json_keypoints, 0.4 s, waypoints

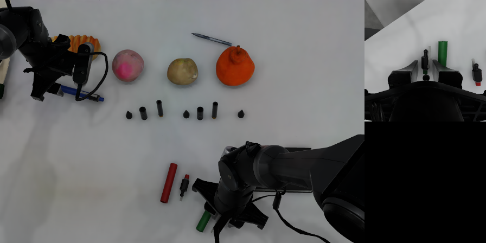R 193 -54 18, -13 8 -99, 50 86 1, 25. L 477 288 58, 10 -3 -99, 95 -30 11, 44. Camera -1 6 841, 44 2 -90, 0 -100 -3
{"right": {"points": [207.7, -63.9, 137.0, 181.2, -73.8, 18.2, 204.1, -34.7, 18.5]}, "left": {"points": [464.8, 291.2, 177.3, 507.3, 278.5, 61.3, 446.9, 297.8, 54.6]}}

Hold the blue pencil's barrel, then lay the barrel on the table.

{"right": {"points": [206.5, -63.3, 146.6, 179.7, -74.1, 27.8, 203.2, -33.9, 28.0]}, "left": {"points": [467.9, 290.5, 181.2, 512.1, 276.6, 66.0, 451.3, 295.3, 58.2]}}
